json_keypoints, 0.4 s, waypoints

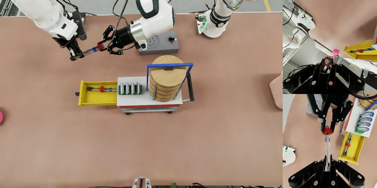R 390 -277 309, -4 11 -99, 94 35 0, 16. L 354 -175 319, 8 -91 -41, 81 30 -51, 32. Camera 829 27 933, -35 -2 -94, 0 100 -2
{"right": {"points": [395.5, -290.0, 427.9, 373.3, -282.9, 308.8, 407.3, -270.4, 308.7]}, "left": {"points": [344.6, -65.7, 368.5, 375.0, -166.7, 305.6, 333.0, -182.4, 331.9]}}

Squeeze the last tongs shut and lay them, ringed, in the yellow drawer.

{"right": {"points": [394.6, -292.2, 439.4, 382.0, -287.4, 319.8, 400.9, -280.6, 319.7]}, "left": {"points": [344.3, -65.9, 368.5, 361.8, -171.7, 313.6, 345.4, -177.8, 323.9]}}
